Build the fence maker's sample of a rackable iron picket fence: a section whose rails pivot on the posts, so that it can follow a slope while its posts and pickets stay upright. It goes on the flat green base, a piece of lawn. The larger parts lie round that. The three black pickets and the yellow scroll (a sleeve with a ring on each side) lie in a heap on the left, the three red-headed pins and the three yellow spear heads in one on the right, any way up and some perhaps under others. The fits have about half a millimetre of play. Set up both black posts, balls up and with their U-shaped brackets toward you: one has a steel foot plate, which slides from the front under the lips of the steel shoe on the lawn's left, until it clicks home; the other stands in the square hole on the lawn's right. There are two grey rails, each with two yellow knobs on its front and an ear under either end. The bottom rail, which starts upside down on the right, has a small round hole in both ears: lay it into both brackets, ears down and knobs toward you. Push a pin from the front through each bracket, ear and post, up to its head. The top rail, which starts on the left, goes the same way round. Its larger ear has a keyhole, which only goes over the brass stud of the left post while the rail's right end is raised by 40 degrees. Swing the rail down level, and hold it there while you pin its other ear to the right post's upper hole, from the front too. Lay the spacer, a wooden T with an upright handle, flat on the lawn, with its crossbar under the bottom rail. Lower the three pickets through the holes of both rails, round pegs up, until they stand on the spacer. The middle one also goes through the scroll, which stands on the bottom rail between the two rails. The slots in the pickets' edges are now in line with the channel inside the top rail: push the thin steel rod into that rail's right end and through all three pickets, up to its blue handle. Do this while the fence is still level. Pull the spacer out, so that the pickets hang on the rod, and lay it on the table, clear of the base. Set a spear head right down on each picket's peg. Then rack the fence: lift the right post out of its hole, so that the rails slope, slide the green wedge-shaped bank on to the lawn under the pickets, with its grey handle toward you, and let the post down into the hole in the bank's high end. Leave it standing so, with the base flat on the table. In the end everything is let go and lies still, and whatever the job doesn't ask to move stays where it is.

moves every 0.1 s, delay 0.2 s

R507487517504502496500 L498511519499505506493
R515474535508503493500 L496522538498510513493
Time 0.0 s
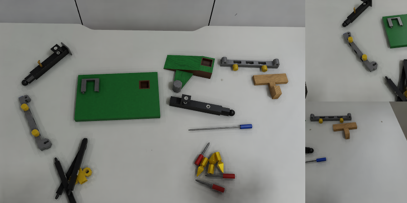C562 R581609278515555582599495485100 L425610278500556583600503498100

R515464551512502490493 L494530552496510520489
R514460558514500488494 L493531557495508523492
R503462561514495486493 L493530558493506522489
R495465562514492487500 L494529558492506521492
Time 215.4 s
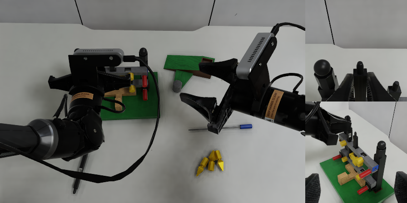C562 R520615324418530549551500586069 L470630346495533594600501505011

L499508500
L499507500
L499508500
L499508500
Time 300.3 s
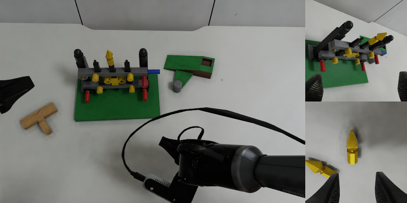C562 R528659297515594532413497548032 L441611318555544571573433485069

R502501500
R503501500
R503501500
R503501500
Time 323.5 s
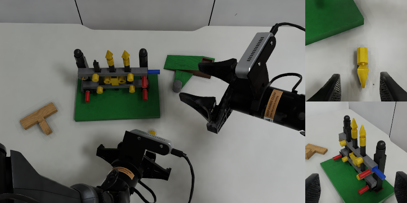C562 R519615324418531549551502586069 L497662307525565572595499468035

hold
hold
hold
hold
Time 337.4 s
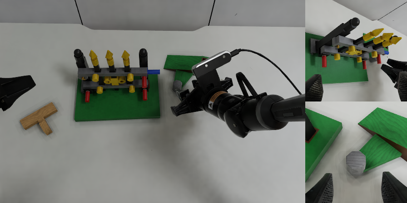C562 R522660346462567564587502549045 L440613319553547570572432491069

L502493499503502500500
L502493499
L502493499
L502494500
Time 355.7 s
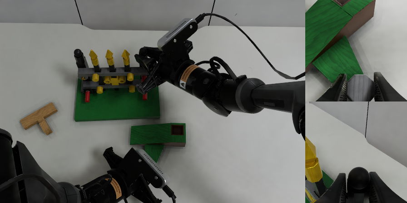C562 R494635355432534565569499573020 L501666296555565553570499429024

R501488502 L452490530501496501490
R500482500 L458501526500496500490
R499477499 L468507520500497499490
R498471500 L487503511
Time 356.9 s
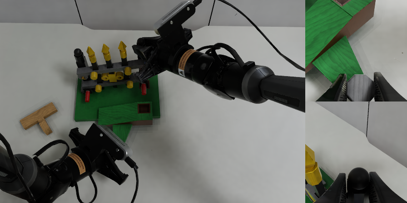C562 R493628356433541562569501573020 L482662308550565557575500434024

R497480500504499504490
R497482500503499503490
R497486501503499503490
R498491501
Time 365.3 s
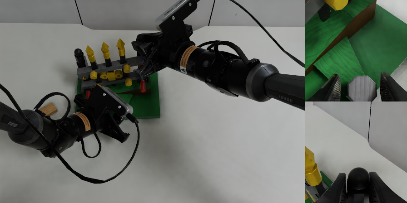C562 R493625356432539562568502574020 L481665332549565558576500435036

R500505500
R500505500
R500504500
R499503499
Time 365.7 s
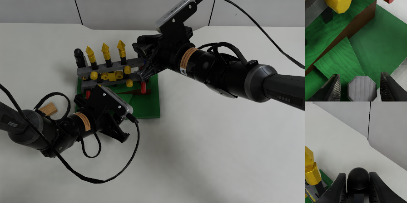C562 R493626356432539562568502573020 L481665332549565558576500435036

R499503499
R499502499
R499503499
R499503499
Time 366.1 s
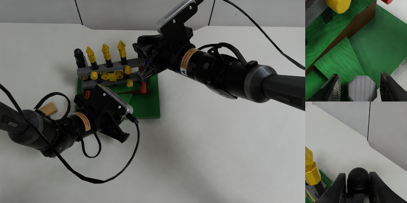C562 R493626356432538562568502573020 L481665332549565558576500435036

R499502499
R499502499
R500502499
R500502500
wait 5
R500501500499500500514 L494491491
R500500500 L487481483
R501499500500500500511 L478469480501497504500
R501498500 L473462482502495508500
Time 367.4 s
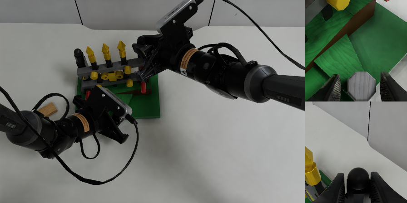C562 R493626356431538562568503573031 L479663329549566558577500436036

R510493491 L467456486499490510509
R520489483 L463453489496485510509
R529485472502498500506 L461452489489482502511
R533482466503496501506 L462452488483481494508
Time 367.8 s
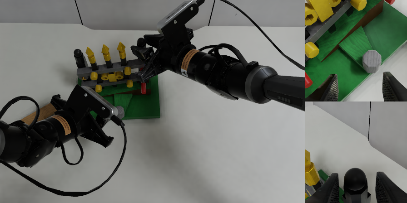C562 R494626355431539562568503573033 L470651324539569562581507442042

R536482457504492502516 L465455491483481485510
R524487469503494501513 L480464494488488483507
R525488464503492501506 L483461494490489476500
R529488458503490502514 L480455495494487469507
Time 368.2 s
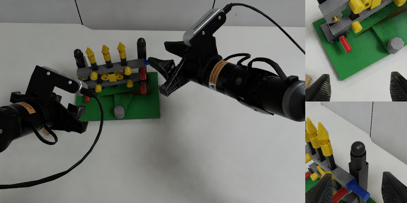C562 R505621344428536559564502577048 L456637321528577557592495461056

R536487448503488502514 L475449496497485463506
R529489455502490502512 L478448497505486461508
R521492465501493501506 L480449497511487461506
R512495480500496500500 L487460497513490469505
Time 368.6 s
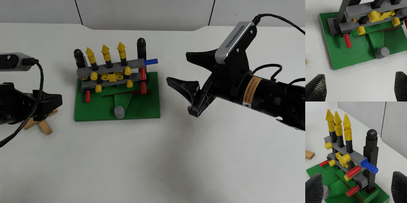C562 R515617331421532552556502583065 L446624319542571557590461481064

R506498490 L493469498513493477500
R503499496 L499480499509497488500
R502500498 L501487500506500494500
R502499498 L503491501504501498500
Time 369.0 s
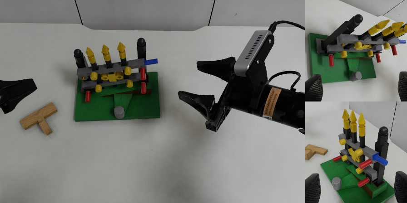C562 R519615324418531548551502586069 L440614318552549570576435489069

R502499498 L503493500503501499500
L503494501503501499500
L502494501503501499500
L502495501
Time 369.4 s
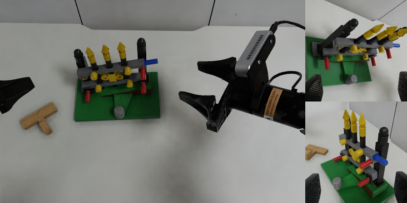C562 R519615324418530548551502586069 L440613318553546571574434487069

L502496500
L501498500
hold
hold
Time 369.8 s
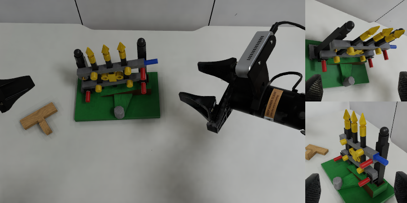C562 R519615324418530548551502586069 L441612318554544571573434486069

hold
hold
hold
hold
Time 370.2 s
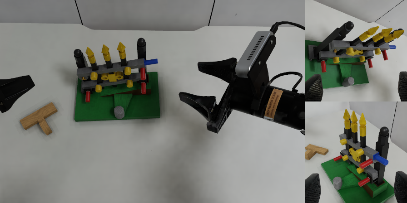C562 R519615324418531548551502586069 L441611318554544571573434485069

hold
hold
hold
hold
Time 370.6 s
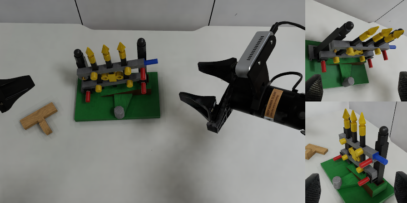C562 R519615324418531548551502586069 L441611318554544571573434485069

hold
hold
hold
hold
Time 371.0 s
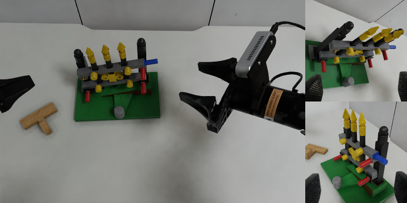C562 R519615324418531548551502586069 L441611318554544571573434485069

done
